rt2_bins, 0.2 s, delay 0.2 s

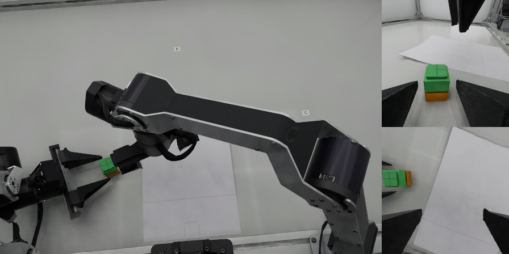R 211 52 92, 0 0 -100, 34 -94 0, 87. L 210 188 32, 32 -88 -34, -94 -34 0, 56. Camera 12 6 704, 39 -4 -92, -9 -100 0

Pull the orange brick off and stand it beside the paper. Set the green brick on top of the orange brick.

0 128 128 128 128 128 128 0 127 139 137 127 130 129 59
